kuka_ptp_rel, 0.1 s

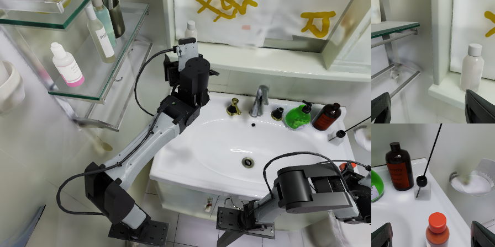R joints -81 93 42 26 -59 -21, 113 -588 168, 82 -54 -22, -55 -83 -1, 69. L joints -29 87 90 -3 -57 0, 402 20 458, 97 25 0, 25 -97 0, 67. Camera -144 29 881, 57 -3 -82, -7 -100 -1

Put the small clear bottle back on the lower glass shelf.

R: GRIP(70.2)
L: PTP_REL {A1 0.28, A2 1.08, A3 0.25, A4 0.07, A5 0.89, A6 -0.15}
L: GRIP(68.1)
